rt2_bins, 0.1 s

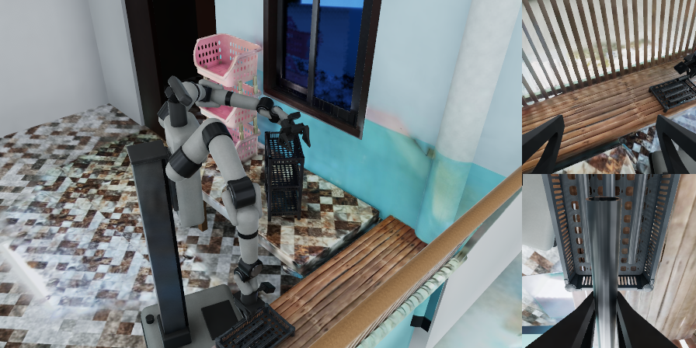R 65 -440 151, -8 -4 -100, 34 -94 1, 16. L 456 -17 527, 1 -93 -38, -100 1 -5, 81. Camera -291 -1429 1482, 31 76 -56, 93 -38 0

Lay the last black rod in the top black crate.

0 135 124 115 128 127 131 255 128 128 128 128 128 128 23
